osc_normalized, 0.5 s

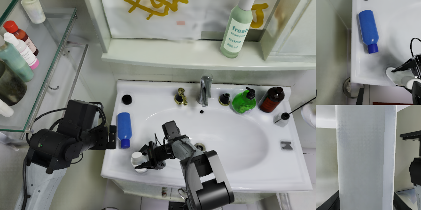R 215 -6 100, -7 94 -33, -100 -7 1, 41. L 258 87 319, 48 -10 -87, -20 -98 0, 98. Camera -33 -81 940, 50 -5 -86, -15 -99 -4

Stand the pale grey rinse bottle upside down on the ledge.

[0.045, -0.018, 0.198, -0.074, -0.103, -0.012, 0.31, 0.000, 0.000, 0.000, 0.000, 0.000, 0.000, -1.00]
